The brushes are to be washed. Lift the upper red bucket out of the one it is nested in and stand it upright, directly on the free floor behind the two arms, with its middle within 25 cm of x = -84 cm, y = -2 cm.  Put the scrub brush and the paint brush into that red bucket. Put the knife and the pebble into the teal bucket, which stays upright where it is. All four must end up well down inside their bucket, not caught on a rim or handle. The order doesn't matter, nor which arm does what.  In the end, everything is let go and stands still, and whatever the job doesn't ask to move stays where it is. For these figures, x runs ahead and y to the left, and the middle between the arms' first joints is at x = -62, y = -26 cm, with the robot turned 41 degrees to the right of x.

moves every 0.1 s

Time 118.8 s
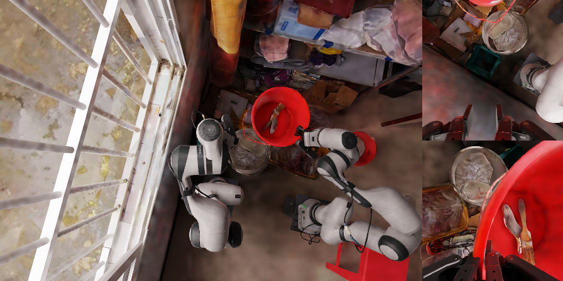C584 R606839291473594519427467560005e689775177 L494785278501600502530501405035e499776180

L449500476497513505500
L449500476497513505500
L449499475497513505500
L449499475497514505500
L449499475496514504500
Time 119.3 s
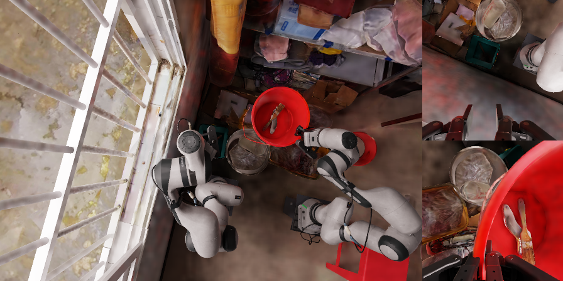C584 R606839291473594519427467560005e689775177 L477784270499600503515503401035e495779176

L450498475496514504500
L450498476496513504500
L450496476497513505500
L449495476497513505500
L449494476497513505500
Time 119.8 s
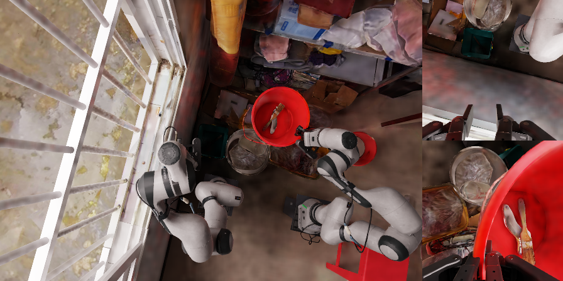C584 R606839291473594519427467560005e689775177 L460785262497600503500503400035e490782172

L449493477497513504500
L448492478496512504500
L448492479496512504500
L447492481496511504495
L447492484497510504495
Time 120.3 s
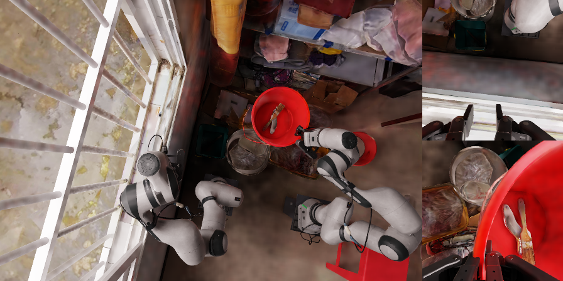C584 R606839291473594519427467560005e689775177 L443785256495600504485503401032e485785170

L447492485497509503500
L446492491497507503500
L445493497497505503500
L447492502497503503500
L453498506497502504500
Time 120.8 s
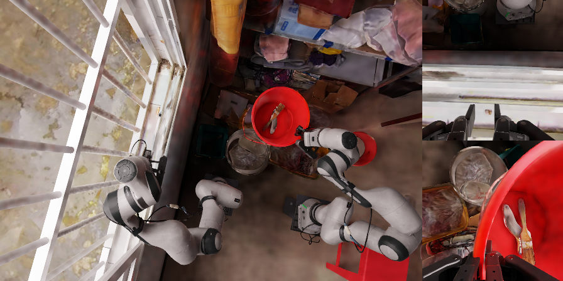C584 R606839291473594519427467560005e689775177 L427787253496600505478504403029e479786172

L461502508496501504500
L468504507496500504500
L474502505496500504500
L480503502496500505500
L484504501496500505500
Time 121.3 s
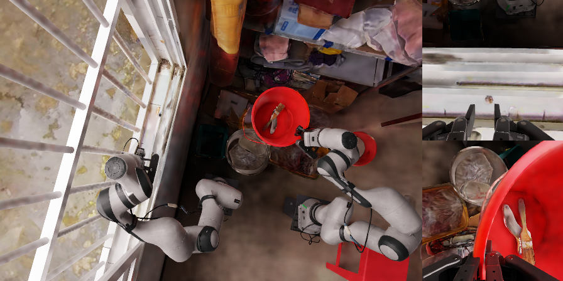C584 R606839291473594519427467560005e689775177 L419791255496600505477504403029e476786173

L487505500496500505500
L488506499496500505500
L488507498497500505500
L488506497497499504500
L488505496498499504500
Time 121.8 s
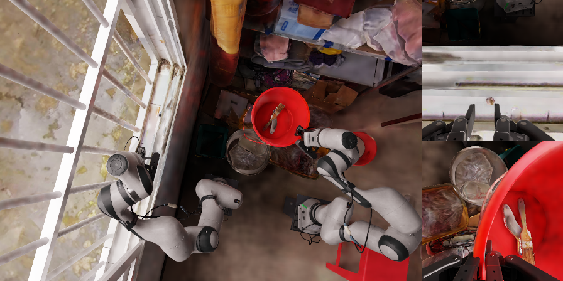C584 R606839291473594519427467560005e689775177 L419794256496600504476503403029e476786173

L488504496498499504500
L489502496498499504500
L489500496498499504500
L489499496498498505500
L489498497498498505500
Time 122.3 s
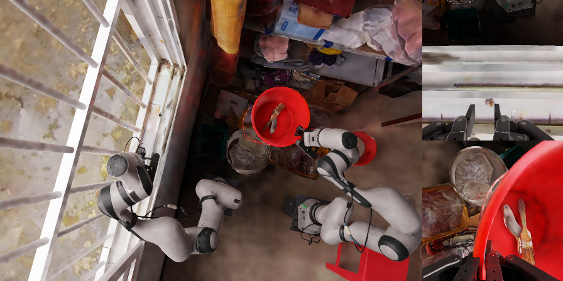C584 R606839291473594519427467560005e689775177 L418795256496600504476503403029e476787172

L489498497497498505500
L490497497497498505500
L490497496497498504500
L490497496498498504500
L490496496498498504500
L490496496498498504500
L490496497498498504500
L490496497497498504500
L490496497497498504500
L489498497498498505500
L489500497498498506500
L488502497498498506500
L488503497498498506500
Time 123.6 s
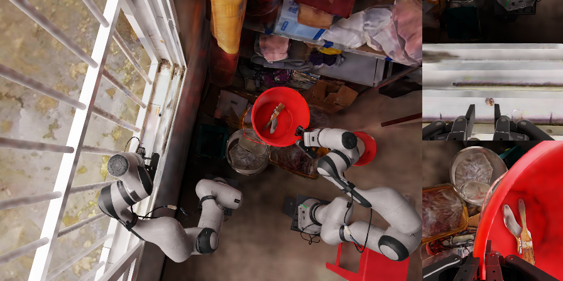C584 R606839291473594519427467560005e689775177 L418796256495600504476503403029e476788171

L489502496498498507500
L489502496498498507500
L490502496498498507500
L490503496498498507500
L492507496498498506500
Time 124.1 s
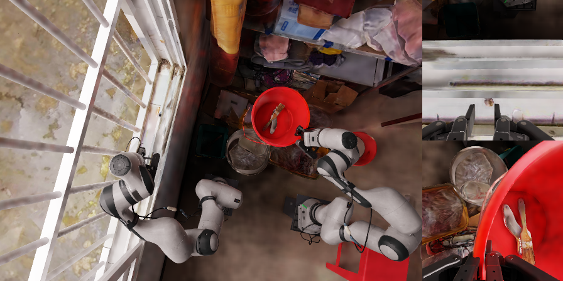C584 R606839291473594519427467560005e689775177 L417799256493600504475502403029e476789169

L494511495498498506500
L495514495498498505500
L495516495499498505500
L494514495499498505500
L493512495499498505500
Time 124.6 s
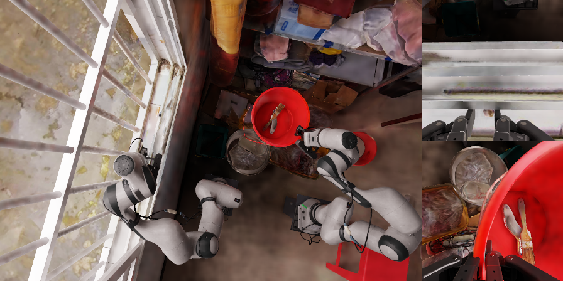C584 R606839291473594519427467560005e689775177 L418805256493600504475503403029e476791166

L493508495498498505500
L493506495498498505500
L494504496498498505500
L494503496497498504500
L494503496497498504500
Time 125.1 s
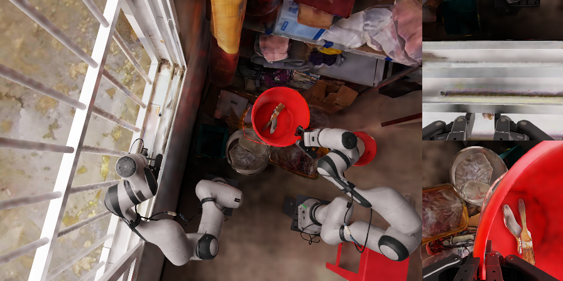C584 R606839291473594519427467560005e689775177 L417806256492599506476503403030e476793164

L494503496497498504500
L494503496497498504471
L494503496497498504471
L494503496497498503473
L494503495497498503483
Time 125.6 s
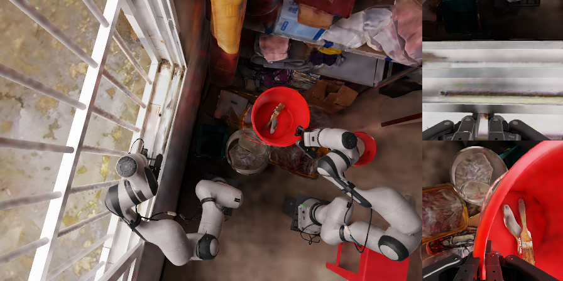C584 R606839291473594519427467560005e689775177 L417806256491599506476503403015e476793164

L494503495497498503485
L494503495497498503485
L494503495497498503485
L494503495497498503490
L494503495497498503490
L494503496497499502490
L494503495497499502490
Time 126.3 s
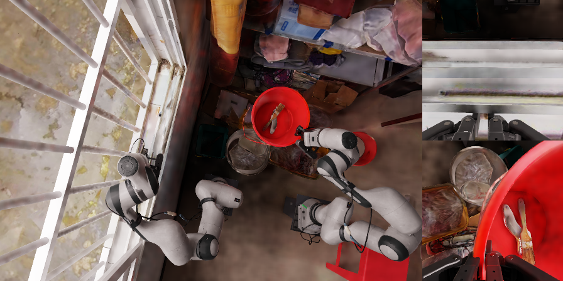C584 R606839291473594519427467560005e689775177 L417806256490599505476502403015e476792165

L493489496498499502490
L493475496498499502490
L497457502498499502490
L502439508497499501490
L507435514497500501490
L512439519496500500490
L510455516496501499490
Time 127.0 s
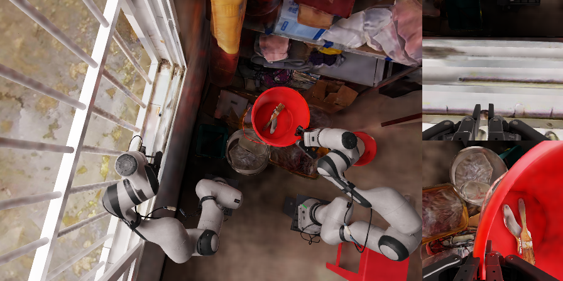C584 R606839291473594519427467560005e689775177 L418792259487599506478503403015e476788170

L507469510496501499490
L504478505497501499490
L503484501498501498490
L503486500499502498490
L503487500499502497490
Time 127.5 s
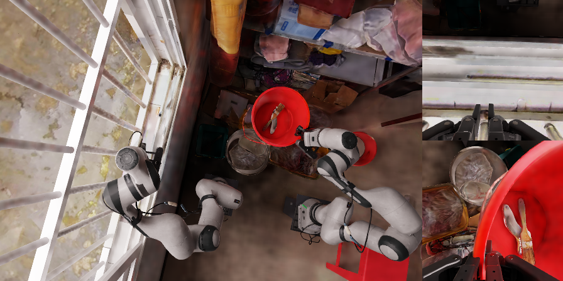C584 R606839291473594519427467560005e689775177 L419789261486599504479501402015e477784175

L503488500499502498490
L503488501498502498490
L503488501498502498490
L503488501498502498490
L503488501499502498490
L503488501499502498490
L503488501499502498490
L503488501499502498490
L503488501499502498490
L502489502
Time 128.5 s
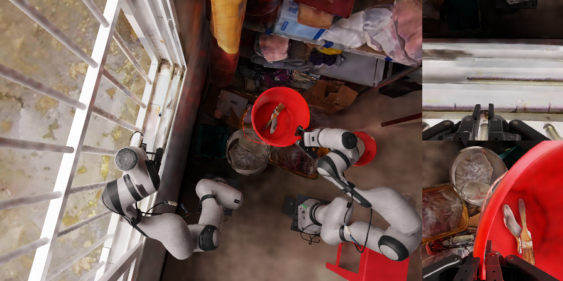C584 R606839291473594519427467560005e689775177 L420788260488599503477501403015e477784176

L500490502
L498493501
L498495500
L498496500
L498497499
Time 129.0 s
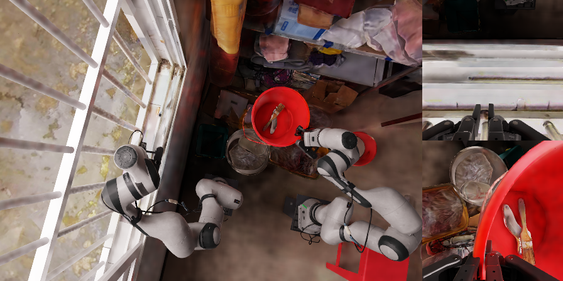C584 R606839291473594519427467560005e689775177 L420786261488599503477500403015e478783178

L498497500
L498498500
L499498500
hold
hold
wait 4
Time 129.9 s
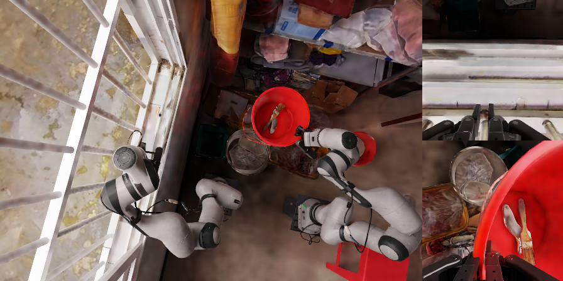C584 R606839291473594519427467560005e689775177 L420786261488599503477500403015e477783178

hold
hold
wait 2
R499505488500505499494 L514500506
R497510476501511499494 L528500511
R496512472501513498494 L532500513
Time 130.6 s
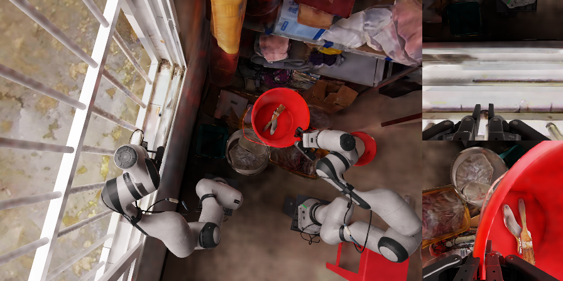C584 R606840289474595519429468562005e688775175 L422785262489599504476501403015e478783178

R497514465502515498494 L539501515
R498514464504517499494 L542504516
R500515462505518499494 L546505517499498500490
R500515461507519500494 L547506516
R499515461508520500494 L547506516
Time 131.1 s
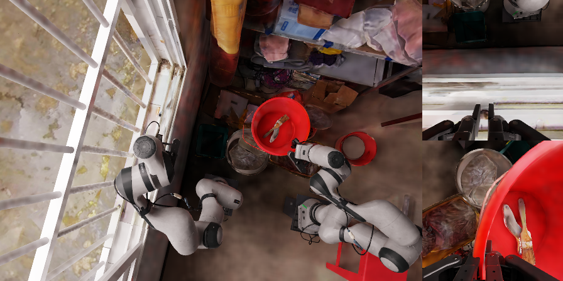C584 R603846274483596523442472576005e690776165 L439784269490599503474501403015e480781180

R499515461508520501494 L547506516
R499514462509520501494 L547507515
R500514462509520501494 L547508515
R501513464510519502494 L547509514
R501513463510519502494 L547511515501498501490
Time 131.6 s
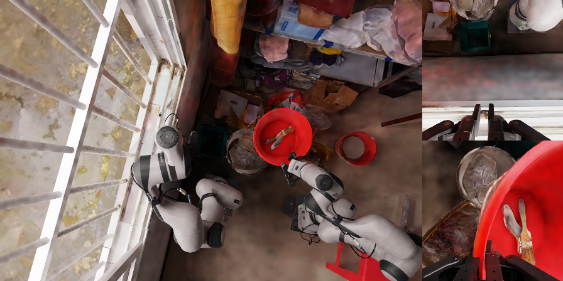C584 R600851257491595530460469586005e692780154 L457784276491600502474500403015e483779181

R501513463510519502494 L547513515
R502512463510519502494 L546514516502498501490
R501512462510519502494 L545518517503498501490
R502512460509518502494 L544522518503498501490
R502511459509517502494 L543525518503498501490
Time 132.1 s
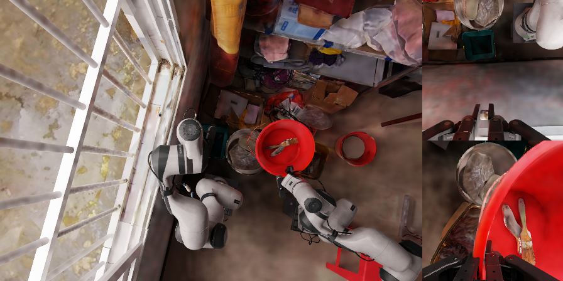C584 R597857242498592539479462590005e695785145 L474787281491600502473500404015e485778182

R502510458508516502494 L541530518502497501490
R500509458508514502494 L539534518501497501490
R499508458507513502494 L537537518501497501490
R497507457506511502494 L533542518501496501490
R497506457506509502494 L529545518500496501490
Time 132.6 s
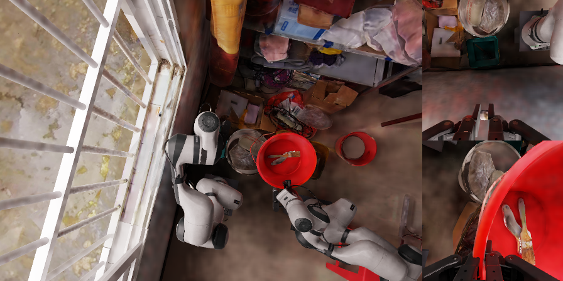C584 R594862225504590543493457590005e697790139 L487796288491600501473498404015e486778183

R496505457506508502494 L526547518500496501490
R496504458506507502494 L522550518500495502490
R496503458505506502494 L519552518500495502490
R496501459505505501494 L517553517500495502490
R495499459504505501494 L514555516499495502490
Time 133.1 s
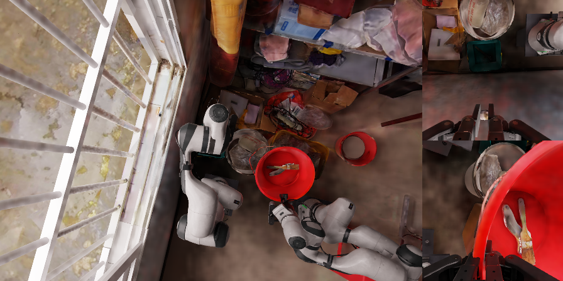C584 R591866208506589546498454589005e700792139 L495811295490600498475495403015e487777185

R494497458504504501494 L512555516499495502490
R492497458504504501494 L510555516499495501490
R491497457503504500494 L507556515500496501490
R491498457503503500494 L504557515500496501490
R491498457503503500494 L503557514500496501490
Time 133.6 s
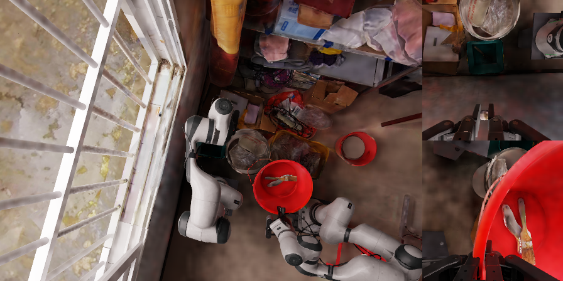C584 R587868191506588547500453588005e700792139 L498828302489599494476492403015e488775189

R490498457503503500494 L501558513499496501490
R491498457502504499494 L500558512499496501490
R491498457502504499494 L499558511499496501490
R490498457502504499494 L499558510500496501490
R489498457503504499494 L498558509500497501490
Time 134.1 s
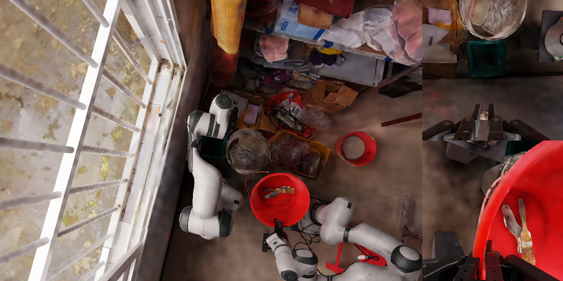C584 R583870173506588547501453588005e697789140 L499846308489599491478489403015e490773195

R489498457503504499494 L498558508500497502490
R489498458503504500494 L497558506500497501490
R488498459503504500494e477491494 L497559505
R488498461503505500494 L496558504500498501490
R488498462503505499494 L496559503
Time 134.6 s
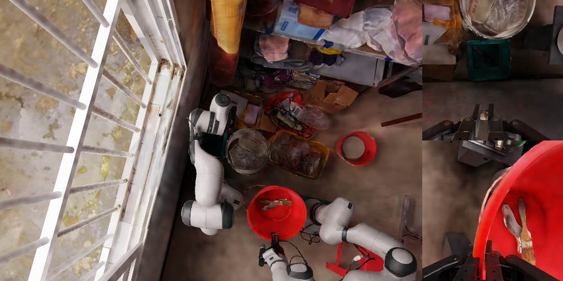C584 R579872157506588547501453588005e691786139 L499863312489599489479487403015e492771202

R488499462503505499494 L496559502
R487499462503505500494 L496558501500499501490
R488500461502504500494 L496559498
R488501461502504500494 L496559497500500500490
R489502462502504500494 L496559495
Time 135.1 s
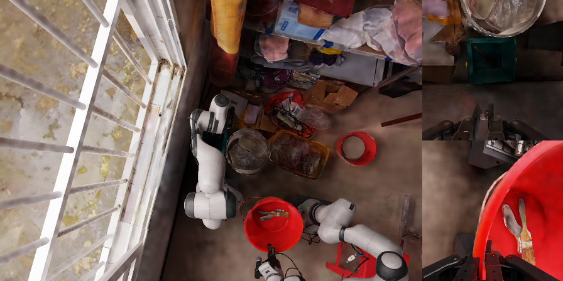C584 R574876140507588547502453588005e682784137 L498881314489599488479486403015e495770211

R489504462502505500494 L496558493500501499490
R489505463502505500494 L497558491
R489505463502505500494 L498558490
R489507464502505501494 L499558488500501498490
R489509465502504501494 L499558487500501497490
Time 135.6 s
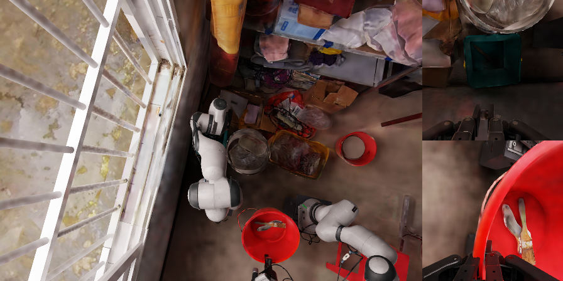C584 R571882124508588546503454589005e672783134 L496900315488599488478485404015e499769222

R490511466502504501494 L499558486501501497490
R489515468503504502494 L497557484501501497490
R487518470503504502494 L497557482502501497490
R485520472503504503494 L496556481502501497490
R483523475504503504494 L493555480503500498490
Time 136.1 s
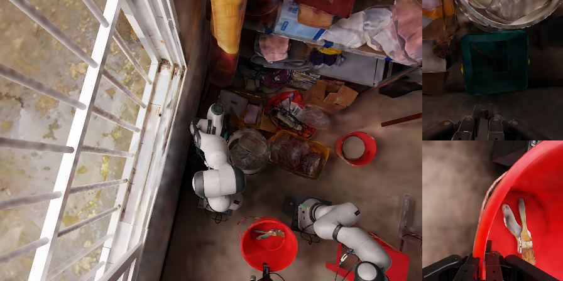C584 R570893108511589543504456590005e663787127 L494920313490599489476487404015e504772236

R480526478505503505494 L490554478503500498490
R479529479505502505494 L488553478504500499490
R479532481505502505494 L485553477504500499490
R478534483505502505494 L483552476505500500490
R478534484505502505494 L483551476505500500490
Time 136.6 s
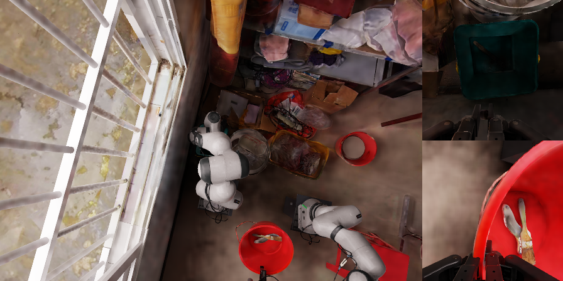C584 R568907099512589543505456590005e658796117 L489938311489599495475492404015e509778250

R478535485505502505494 L486552476504500500490
R478536486505502505494 L489552476504500500490
R479536487505501505494 L491552477503500499490
R480537489505501505494 L495552478503500498490
R480538490504501504494 L498552480503499497490
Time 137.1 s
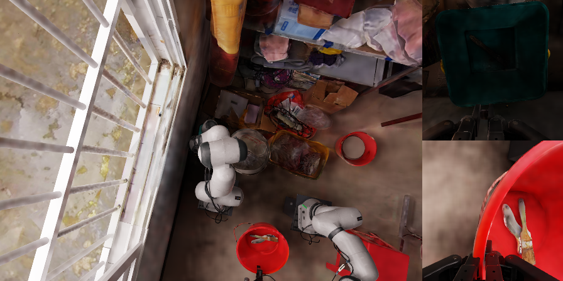C584 R566922094513589544505455589005e654806109 L485954307488599499473495404015e509788266

R480538490504501504494 L500552485503499497490
R480538491504501504494 L502552489503499497490
R481538492504501505494 L503553491502499497490
R481538493503501505494 L504553492502499496490
R482538493503501505494 L504553493502499496490
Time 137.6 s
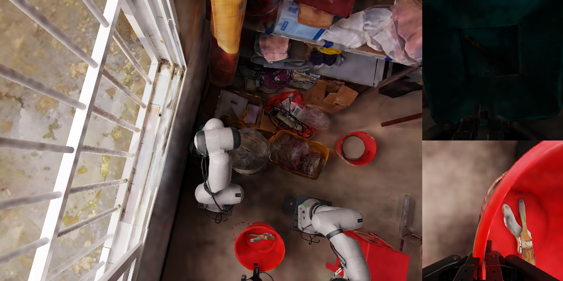C584 R565941091514588545505454588005e648819103 L484975304490600500473498404015e503806282

R483538494503501505494 L503553494502499496490
R483538494503501505494 L504552495502499496490
R483538494503501505494 L505552495502499497490
R482539493503501505494 L506551496502499497490
R482538493503501505494 L507551496503499497490
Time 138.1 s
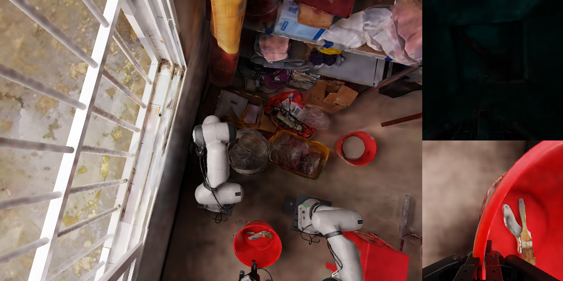C584 R564959090515588546505453588005e644831100 L482994303491600500473497404015e500825291

R482539493503501506494 L508551497503499497490
R482539492502500506494 L508551497503498497490
R482539492502500506494 L508551497502498497490
R483539492502500505494 L508551498503497496490
R483539492502500505494 L508551498503496496490
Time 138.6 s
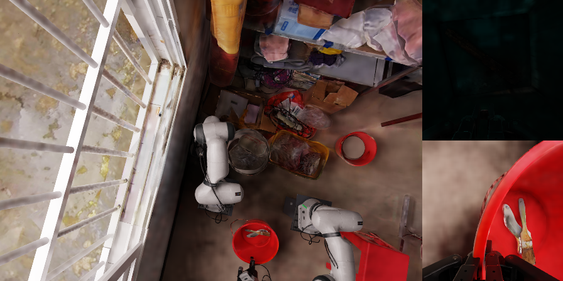C584 R564975089514588546505453588005e640843099 L482999303490600500471497404015e500842295

R482539491502500505494 L508550498503496496490
R481539491502500505494 L508550498503496497490
R481538490502500506494 L508549499503496497490
R481534490502500506494 L509545499503496497490
R482526490502500506494 L508536499503496497490
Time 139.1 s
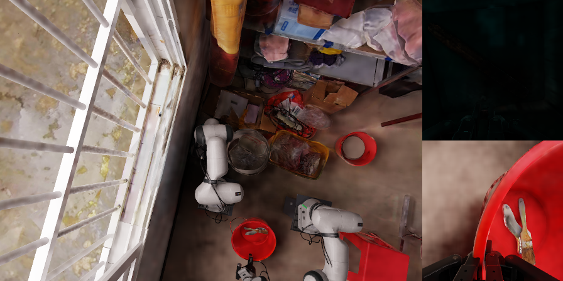C584 R563994089514587547506452588005e635857100 L482999302491600500471497404015e499861295

R483520490501500505494 L508526499503496497490
R483515490501500505494e484517507 L508517499503496497490
R483511490501500505494e484512507 L508511499502495497490
R482507491502500505494 L508506499502495497490
R481502493502500506494 L508504498502495497490
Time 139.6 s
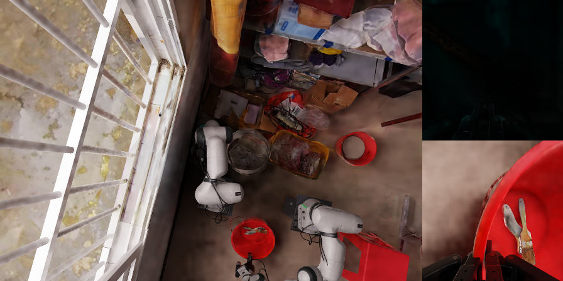C584 R563999087515588545506453588005e631864102 L482999303490600501470499405015e499869293

R481500494503499506494 L508503496501495497490
R482500494503499506494 L508502495501495496490
R483500494503498506494e490505505 L508502494501496496490
R483500495503499506494e489505505 L508502494501496496490
R483497496503499506494 L509501495501496496490
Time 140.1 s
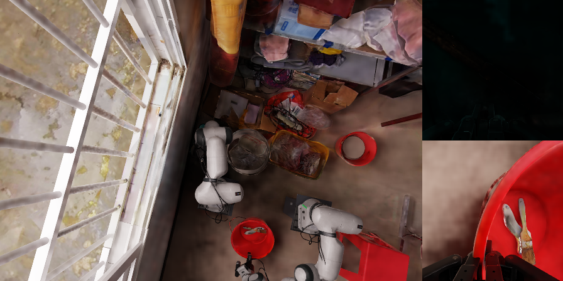C584 R563999087515588545506453588005e628866104 L482999303490600502471499404015e499871293

R482493496503499506494 L509499495501496496490
R482491496503499506494 L509498495501496496490
R483490495503499506494 L509497495501496496490
R484490496503499506494 L509497495501496496490
R484490497503499505494 L509497495501496496490
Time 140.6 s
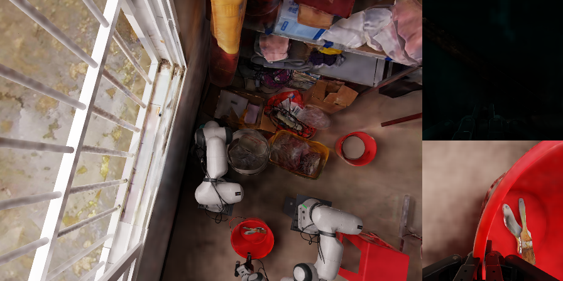C584 R562999086515588545507454588005e627867104 L482999303490600502471499404015e499871293

R484490497503498505494 L509497494501496496490
R484489497503498505494 L509497494501496496490
R484489497503498505494 L509496494501496496490
R484489497503499505494 L509496495501496496490
R484489497503499505494 L509496495501496496490
R484489498503499505494 L509496495501496496490
R484489498503499505494 L509496495501496496490
R484489498503498505494 L510496494501496496490
R485489497503498505494 L508496495501496497490
R485489497503498505494 L505495495500497498490
R485489497503498506494 L504495496
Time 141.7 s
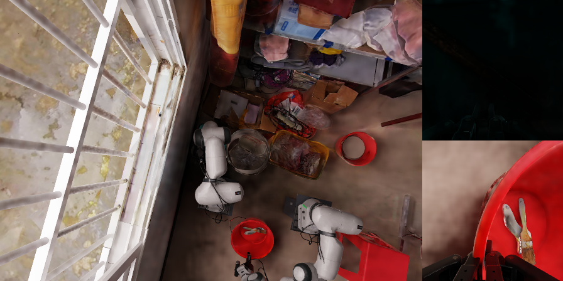C584 R562999086515588545507454588005e627867104 L483999303493600502473500404015e497872292

R484489497503498506494 L504495496
R484489498503498506494 L504495496
R484489498503498506494 L504495496
R484489498503498506494 L504495496
R485489498503498505494 L504495496
R485489498503498505494 L503495497
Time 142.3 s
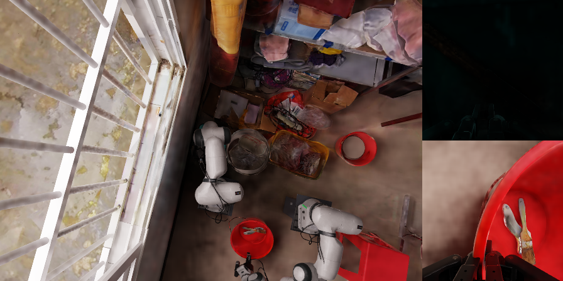C584 R562999086514588545507453588005e627867104 L484999303493600502474500404015e497872292

R487490498503499505494 L501495498
R488490498503499504494 L500495500
R488490498502499504494 L500495500
R488491498502499504494 L500495500
R488491499502500504494 L500495500
R489491499502500504494 L500495500
R489491499502500504494 L500495500
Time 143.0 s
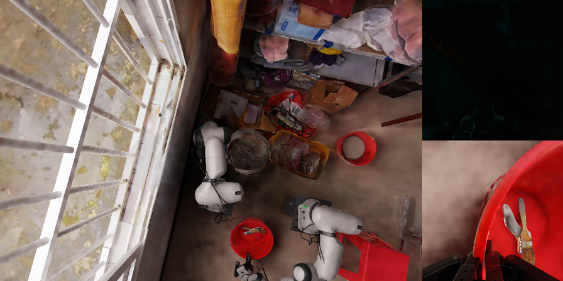C584 R561999086514588546507453588005e627867104 L484999302493600502474500403015e497871292

R489491499502499504494 L500495500
R489491499502499504494 L501495501
R489491499502499504494 L501497501
R489491499502499504494
R489491499502499504494
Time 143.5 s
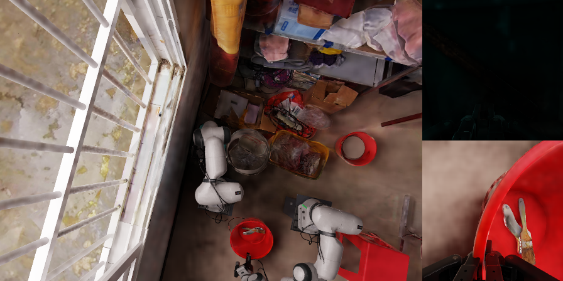C584 R561999086513588546507453588005e627867104 L484999302494600502474500403015e497870293

R490491499502499503494
R493492499
R497494499
R500496500
R501496500
